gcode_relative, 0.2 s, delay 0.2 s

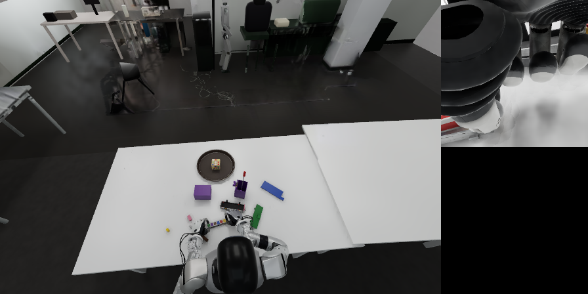R 255 8 11, -8 48 -88, -98 -19 -2, 0, tips -4 -91 126, -6 -105 125, 4 -79 86, 19 -84 84, 33 -87 74. L 229 109 18, 16 -56 -81, 97 23 3, 19, tips -10 82 132, -13 113 133, -1 79 85, 14 83 83, 28 83 77. Camera -73 42 1062, 64 -2 -77, -6 -100 -2

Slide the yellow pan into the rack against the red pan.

T1 G91 G1 X0.7 Y-4.5 Z0.6
T2 G91 G1 X0.0 Y0.0 Z0.0 A0.0 B0.0 C0.0 S0.0
